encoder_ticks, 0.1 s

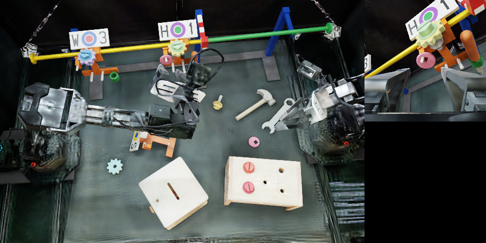R joints 5 -62 52 1 48 60, -29 -241 261, -8 77 -63, -56 49 67, 64. L joints -7 25 -11 69 101 -72, 151 44 258, 94 16 -29, -3 -82 -57, 48. Camera -309 23 1003, 37 -1 -93, -6 -100 -2
2103,1341,2634,2058,2598,2726,64,1974,2330,1927,2833,3194,1226,48

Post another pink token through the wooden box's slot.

2103,1341,2634,2058,2598,2726,64,1991,2327,1922,2841,3191,1228,49
